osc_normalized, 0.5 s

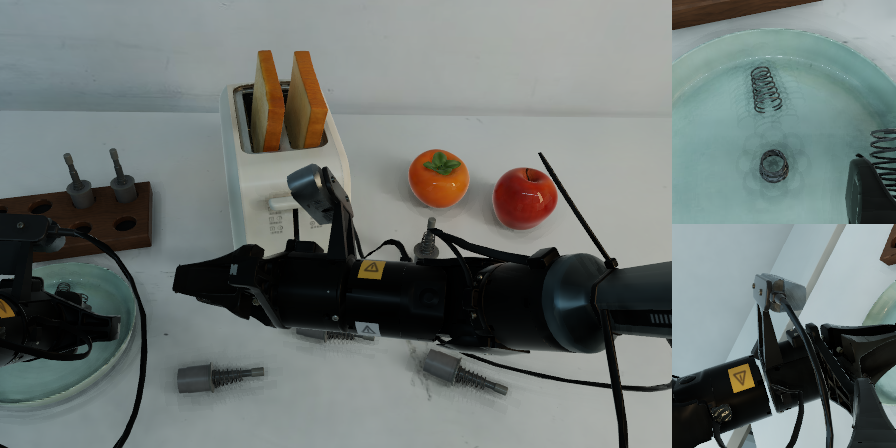R 326 129 156, 24 95 -18, 48 -28 -83, 29. L 359 273 68, 67 -4 -74, -6 -100 0, 17. Camera 19 29 507, 73 -2 -68, -1 -100 2

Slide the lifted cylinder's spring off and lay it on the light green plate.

[0.007, -0.072, 0.059, -0.031, -0.160, 0.021, 0.41, 0.203, -0.023, -0.023, 0.009, 0.232, -0.005, 0.95]
